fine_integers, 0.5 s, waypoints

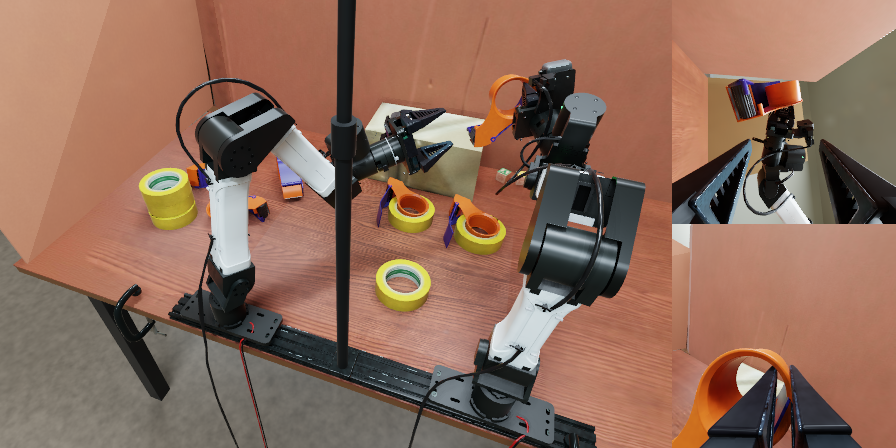R 450 -199 387, 90 39 20, 35 -91 21, 12. L 356 -58 326, 51 -79 34, -10 34 94, 69. Camera -396 -123 733, 70 26 -67, 35 -94 0
44997,-19940,38703,-18028,-5863,-23206,1204,35601,-5804,32560,11648,4032,4160,6921

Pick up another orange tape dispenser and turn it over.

42977,-17754,42117,-16492,-6196,-22989,0,35839,-6531,32125,11632,4060,3905,7000
